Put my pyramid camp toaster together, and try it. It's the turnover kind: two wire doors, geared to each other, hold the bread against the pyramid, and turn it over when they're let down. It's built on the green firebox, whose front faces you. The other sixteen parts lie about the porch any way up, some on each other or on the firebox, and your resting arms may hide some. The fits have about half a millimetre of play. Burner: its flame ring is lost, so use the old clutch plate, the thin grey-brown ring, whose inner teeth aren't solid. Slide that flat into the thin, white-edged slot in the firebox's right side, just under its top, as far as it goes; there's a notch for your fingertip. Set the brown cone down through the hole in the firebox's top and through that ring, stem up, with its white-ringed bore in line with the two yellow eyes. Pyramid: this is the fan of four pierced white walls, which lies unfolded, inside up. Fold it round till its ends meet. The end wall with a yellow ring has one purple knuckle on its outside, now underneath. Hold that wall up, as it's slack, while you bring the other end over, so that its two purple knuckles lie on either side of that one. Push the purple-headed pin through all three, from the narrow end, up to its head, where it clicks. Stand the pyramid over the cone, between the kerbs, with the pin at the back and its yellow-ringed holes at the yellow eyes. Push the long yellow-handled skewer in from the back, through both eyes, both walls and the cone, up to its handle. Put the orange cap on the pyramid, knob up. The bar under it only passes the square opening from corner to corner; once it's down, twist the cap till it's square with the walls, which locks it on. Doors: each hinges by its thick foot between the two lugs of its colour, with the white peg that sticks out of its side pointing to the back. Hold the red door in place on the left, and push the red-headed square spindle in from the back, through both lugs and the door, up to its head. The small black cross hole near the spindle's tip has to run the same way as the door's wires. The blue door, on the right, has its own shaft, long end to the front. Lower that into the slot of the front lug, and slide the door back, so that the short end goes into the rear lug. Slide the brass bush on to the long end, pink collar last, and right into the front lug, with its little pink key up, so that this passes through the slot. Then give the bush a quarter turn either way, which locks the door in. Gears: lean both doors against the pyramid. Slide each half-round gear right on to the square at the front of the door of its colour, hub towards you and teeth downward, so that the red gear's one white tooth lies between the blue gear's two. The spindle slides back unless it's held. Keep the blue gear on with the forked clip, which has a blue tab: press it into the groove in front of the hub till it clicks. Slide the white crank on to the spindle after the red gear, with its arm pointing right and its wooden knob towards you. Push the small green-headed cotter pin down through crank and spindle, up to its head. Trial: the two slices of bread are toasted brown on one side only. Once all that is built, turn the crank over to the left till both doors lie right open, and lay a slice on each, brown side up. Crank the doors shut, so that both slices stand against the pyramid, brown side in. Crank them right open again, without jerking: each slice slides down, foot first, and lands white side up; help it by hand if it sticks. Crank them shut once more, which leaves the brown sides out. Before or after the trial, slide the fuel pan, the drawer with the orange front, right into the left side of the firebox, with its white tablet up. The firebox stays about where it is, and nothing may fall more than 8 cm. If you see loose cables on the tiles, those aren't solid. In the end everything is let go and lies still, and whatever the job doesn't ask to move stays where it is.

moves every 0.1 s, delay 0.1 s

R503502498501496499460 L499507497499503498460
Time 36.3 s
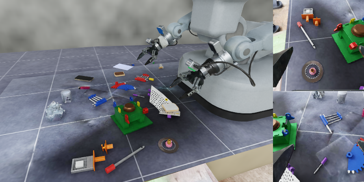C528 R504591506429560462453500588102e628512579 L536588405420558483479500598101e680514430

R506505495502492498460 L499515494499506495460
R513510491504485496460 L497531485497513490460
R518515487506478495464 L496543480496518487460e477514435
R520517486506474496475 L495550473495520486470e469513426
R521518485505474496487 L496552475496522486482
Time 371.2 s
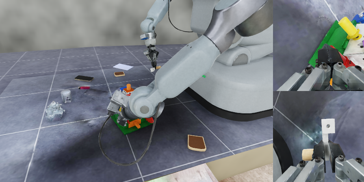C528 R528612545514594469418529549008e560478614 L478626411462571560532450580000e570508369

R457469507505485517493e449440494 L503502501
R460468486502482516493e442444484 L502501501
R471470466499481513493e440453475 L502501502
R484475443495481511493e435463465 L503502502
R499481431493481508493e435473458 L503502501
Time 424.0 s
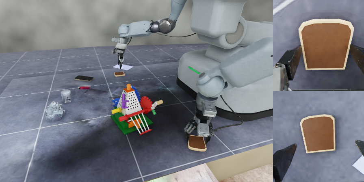C528 R461633598484599495477501597096e549541556 L569648395500600499401501516075e623509359

L500501502501500500460
L500500501
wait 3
L500495501
L500489501
L496477502501499501490
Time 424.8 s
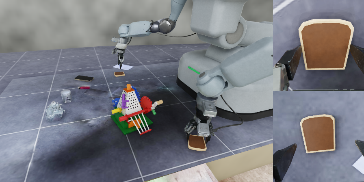C528 R461633598484599495477501597096e549541556 L569646395501600500401501516075e624507358

L491468504501498501490
L476460506504494503490
L463456511508490505490
L452460509510486506490e508497500
L448466511511484506490e508508506
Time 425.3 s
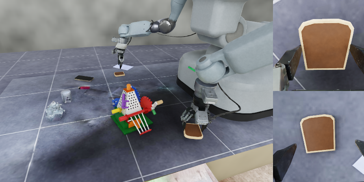C528 R461633598484599495477501597096e549541556 L557628398495599509400495501075e625503356

L445479513513482505490
L443488513514482504490
L441498509514482503490e494541525
L440502508514482503490e496554539
L446508509516481502490
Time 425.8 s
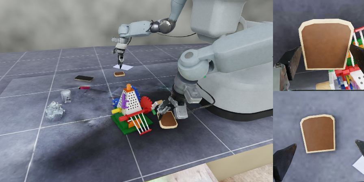C528 R461633598484599495477501597096e549541556 L528622406482593531405492469075e623515365

L450511507515482500490
L459511504512486499490
L465508505510489500490e480529533
L477505501506493500490e487521527
L486503501504495500490
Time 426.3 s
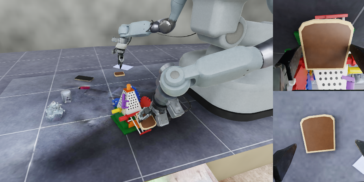C528 R461633598484599495477501597096e549541556 L509626409473586544414500448075e617533381

L494501499502497500490
L498500500e498504506
L498499501e498503505
L499500503
hold
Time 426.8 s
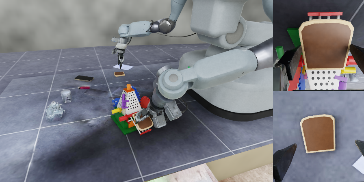C528 R461633598484599495477501597096e549541556 L507627409472585545416501446075e615536385

hold
hold
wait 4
L499505502501501500490
L498508504
L497509504501501500490e493511518
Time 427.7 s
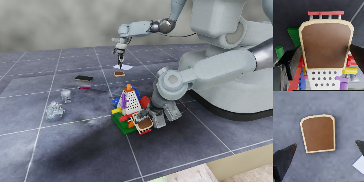C528 R461633598484599495477501597096e549541556 L507628410473584546415502447075e614537386

L497505503e496512521
L497503503
L499505502
L499507503e496510519
L499506502e496511522
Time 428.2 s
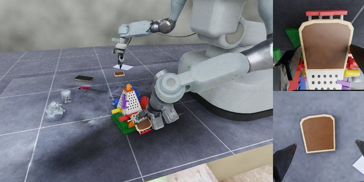C528 R461633598484599495477501597096e549541556 L506630411473584546414501448075e612540392

L499505503
L499505503
L500504503
L500503502e498503508
L500503502e498503508
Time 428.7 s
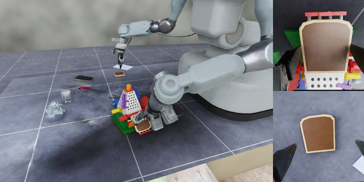C528 R461633598484599495477501597096e549541556 L505631411473584546415501448075e611542397

L500503503
L501503503
L501502503
L501502503
L501503503
L501502503501500500514
L500501502500501500512
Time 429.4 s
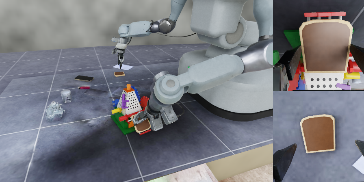C528 R461633598484599495477501597096e549541556 L505631411472584547415501447076e611543398

L501501502500500499510
hold
hold
hold
hold
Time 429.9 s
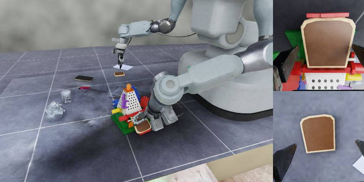C528 R461633598484599495477501597096e549541556 L506632412473584547415502447086e612542397

hold
R500509495499498500500 L501494497
R501517489499496500500 L503488494
R502514491 L505480487499504504500
R501505495e492501488 L508475483499508507500
R498499500e490500487 L508477485498512512500e516497495
R496498497 L505482489498516515500e515498498
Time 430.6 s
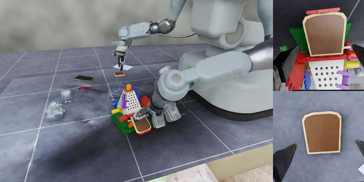C528 R462638596484599494473501596096e548541553 L508622407470582549410492458086e616541394

R498499500 L506485493498518517516
L505485490496518519516
Re492500491 L506485489495518520512
Re491499489 L506484491496519520500
R497499496 L506484490495519521500
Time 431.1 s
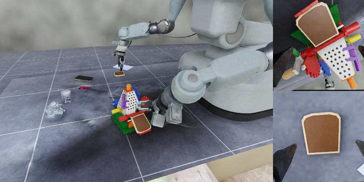C528 R462638596484599494473501596096e546541550 L510613405461573556410458492101e622534385

R499499499 L506485488494518521500
L508485490494517521500
Re493499492 L515487489492520521500e484399405
Re491499490 L519488493491521523500e477413432
R497499497 L522486488491522525500e488438459
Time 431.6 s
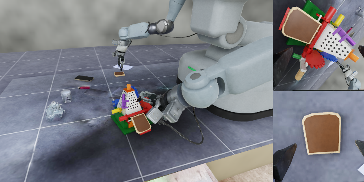C528 R462638596484599494473501596096e544541548 L508605401451563560433429521101e624512362

R498499499 L521483486490521526500e499461478
L516482489491519526500e503476488
L510484490492515524500
Re493499493 L506484491491513523500
Re492498491 L506484489491512523500
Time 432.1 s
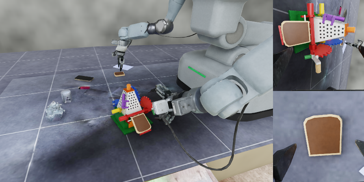C528 R462638596484599495473501596096e542541546 L514595397445550566483415550101e623497353

R498499497 L507485490491512523500
L508487490490511523500
L507486489490510524500
L507486490490510523500
Re494498494 L507487490490509522500
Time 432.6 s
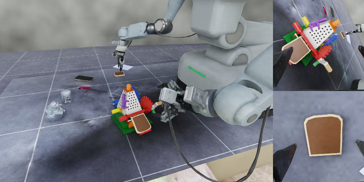C528 R461638596484599494474502596096e540541544 L516586394440537571531429563101e625495352

Re493498493 L505486489490507521500
R498499498 L505488490491505519500
L504490492493504515500
L504493493495504512500
L503495494496502508500
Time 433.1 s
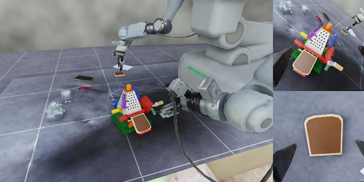C528 R461638595484599494474502596096e539540542 L518580390437528573557453567101e627494352

L501498495497501505500
Re494498496 L501499498
Re494498496
R497499499
hold
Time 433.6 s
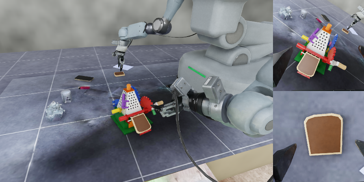C528 R462638596484599494474502596096e538540541 L519579389436527572560458568101e627494352

hold
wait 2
R500508500
R500515500
R501517498500499499500
R501514498
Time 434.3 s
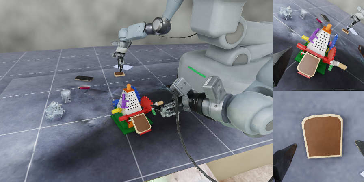C528 R461642596484599494473501596096e537539542 L519579389436527572560458568101e627494352

R500510499
R499509499
R498508499
R499505499
R500505499
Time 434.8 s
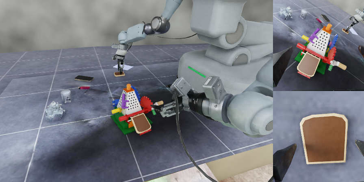C528 R461646595485599494473502596096e535538544 L519579389436527572560458568101e627494352

R499506500
R499506500
R499503500500500500460
R499501500500500500460
R499500500500500500460
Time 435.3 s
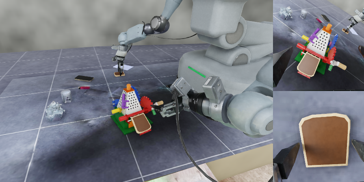C528 R461648595485599494473501596075e535538545 L519579389436527572560458568101e627494352

R500500500500500500460
R500500500500500500460
R500500500500500500460
hold
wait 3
L503505507501497496460
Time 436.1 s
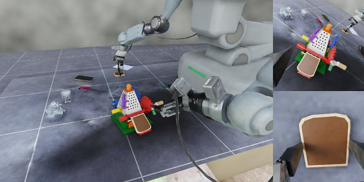C528 R461648595485599494473502596075e535538545 L519579389436527572560458568101e628493352

L505511514501495491460
L512519530503491483460
L515525540504487477464
L520528550506485475476
L519526551506484476487
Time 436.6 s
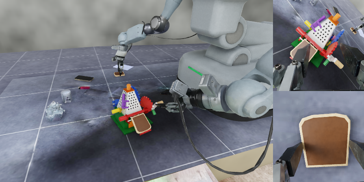C528 R461648595485599494473502596075e535538545 L522591400433545559527441576039e631490352

L521527551506483477500
L520527551505481478500
L520527551505481479500
L518524551506481481500
L514519540505484486500e507528514
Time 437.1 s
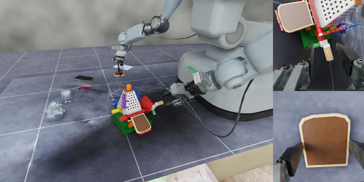C528 R461648595485599494473502596075e535538545 L529606421436566539475434571037e634494354

L512514532504488490500e508525514
L506508517502491494500
L503504511501495496500
L501501505
L500499503
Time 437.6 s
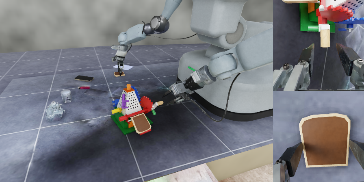C528 R461648595485599494473502596075e535538545 L533611430439572533458435564037e636502358

hold
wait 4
R500489500
R500478500
R499469503
R499465504
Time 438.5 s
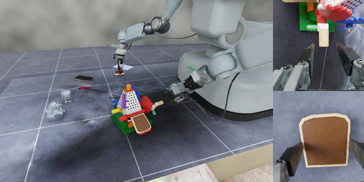C528 R461641594485599493472503596075e536539543 L533611430439572533458435564037e636502358

R499473504
R499482504
R501493501
R501498500
hold
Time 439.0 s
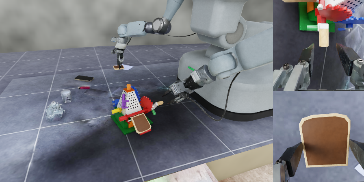C528 R460632596484599494473502596075e538540541 L533611430439572533458435564037e636502358

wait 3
R501500500e500500500
R500500503e501500502
R499499506500501501490e502500505
R499497509500501502490e504501507
R499496513501501502490e506501509
R498494517501501503490e507501512
R497493520501501504490e507501514
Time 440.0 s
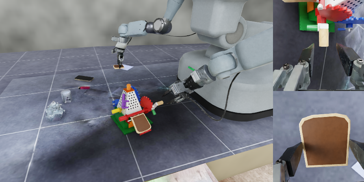C528 R459631599481598494474501597075e540540545 L533611430439572533458435564037e636502358

R498492521502501504490e509501516
R497491523502501504490e510500518
R497489525501501504490e510499521
R497487527501501505490e511498523
R498487526501501505490e513498523
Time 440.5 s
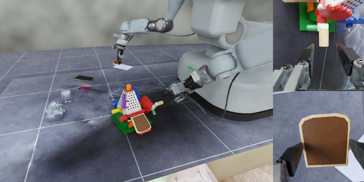C528 R457625610472596495476498597075e544540555 L533611430439572533458435564037e636502358

R498486526501500505490e514497524
R497483528502500505490e514495526
R497482527502500505490e516494527
R497481525501500505490e516492528
R497478526501500506490e516490529
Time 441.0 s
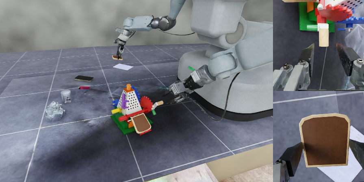C528 R454616622462593495477495597075e551537568 L533611430439572533458435564037e636502358

R497477525501500506490e516488530
R498476523500499505490e516486531
R497474521500499504490e514483531
R497474520500499504490e514481531
R498476516499498504490e514480530
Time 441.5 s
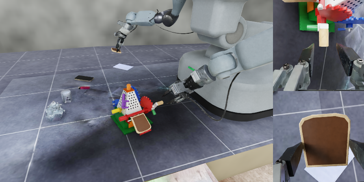C528 R451603632453588493476495597075e559529583 L533611430439572533458435564037e636502358

R498476514499498503490e513478529
R498476511499498503490e513475529
R499476508498498502490e512473528
R499477506498499501490e510472527
R498477504497499501490e508470526
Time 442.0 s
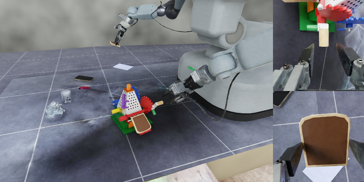C528 R448589635447584487474499597075e564517597 L533611430439572533458435564037e636502358

R499479501497498501490e506469524
R499480500497499500490e504467522
R500482498496499499490e502466521
R500484495496499498490e499465519
R500486495496500497490e497465517
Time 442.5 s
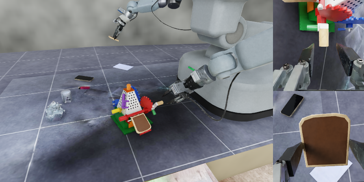C528 R446578632447582478472507596075e566500608 L533611430439572533458435564037e636502358

R501488494495501497490e495465515
R501489493495501497490e493464513
R502492493496502495490e491465510
R501494492496502495490e488466508
R500495491495502495490e486467506
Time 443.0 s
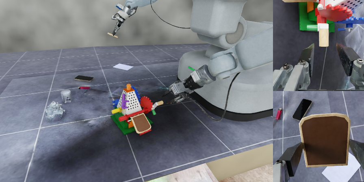C528 R445571627450582470476520595075e562483614 L533611430439572533458435564037e636502358

R501497491495503494490e484468504
R501498493496504494490e483469502
R501501493496505494490e482471500
R501503493496505494490e481473498
R502504493497505493490e479475496
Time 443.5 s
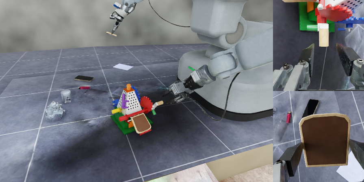C528 R445569620456582465485532594075e553468615 L533611430439572533458435564037e636502358

R501505494498505493490e478477495
R500506494498506493490e477479493
R500507494498506494490e477482492
R501508494498506494490e477483491
R500509495498506494490e476485490
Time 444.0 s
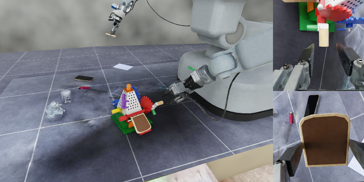C528 R444572616461585465500538592075e542458611 L533611430439572533458435564037e636502358

R500510495498506494490e476488489
R501511498499506494490e478490488
R501511499500507494490e479491488
R501511499501507494490e480493488
R501511497500506494490e480494488
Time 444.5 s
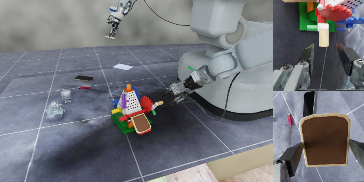C528 R443576613465587467515541590075e531452605 L533611430439572533458435564037e636502358

R501511496500505495490e480497487
R501511500501505496490e482498488
R501510500501505496490e484499489
R501510499500504496490e485500489
R500510499500504497490e486501489
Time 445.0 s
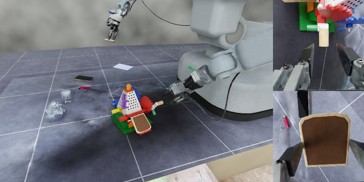C528 R444581611468589468526540588075e523451600 L533611430439572533458435564037e636502358

R500508501501504497490e488500490
R500507501502503498490e490500491
R499506500501503498490e491500492
R501506499500503498490e492501494
R501505501e494501495
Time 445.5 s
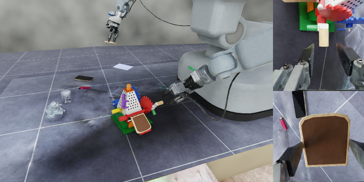C528 R444585610470591470534539586075e518451596 L533611430439572533458435564037e636502358

R500503502e496500496
R498501501501501500490e498500498
R497499501e499499499
R497499500
R498499500
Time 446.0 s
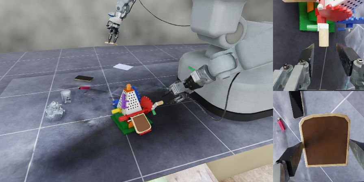C528 R444586611470591472535538586075e517451594 L533611430439572533458435564037e636502358

R498499499
R498499500
R497499500
R497499500
R497499500
R497498500
R497498500
R497499500
R498499501
R498499500
R497499500
R497499500
R498499500
R497498500
R497498500
R498499501
R498499501
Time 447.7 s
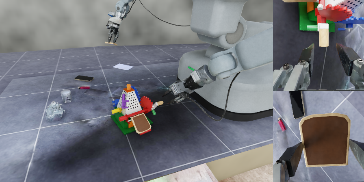C528 R444586611470591472535538586075e517451595 L533611430439572533458435564037e636502358

R498499501
R498499501
R498499501
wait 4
R502503487500501498490
R504507475499502497490
R508511454497503495490e507495505
R512515443497504493490e508496507
R511515431495505493490
R511515431495505492490
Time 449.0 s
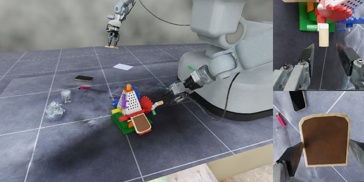C528 R447591591476593472545536582075e519451596 L533611430439572533458435564037e636502358

R514516434497504492490e508513509
R515517436497504492490e523529523
R513515432496505493490
R510513432496505493490
R510513432496506493490
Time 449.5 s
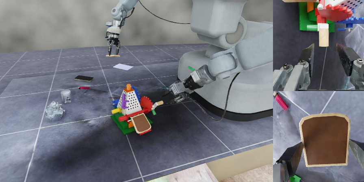C528 R454600561488595471556531577075e523463600 L533611430439572533458435564037e636502358

R512516433497507492490e516563504
R514517426497508491490e514570496
R516518420497508490490e509573487
R517519417497509489490e504572479
R519519419497509489490e500566473
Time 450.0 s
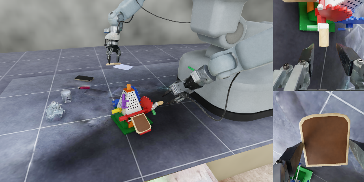C528 R459608532497596471568523570075e526486597 L533611430439572533458435564037e636502358

R515516428496507491490
R509513442499506493490
R509513442500506493490
R511513439499505492490
R509511440499505492490e491532458
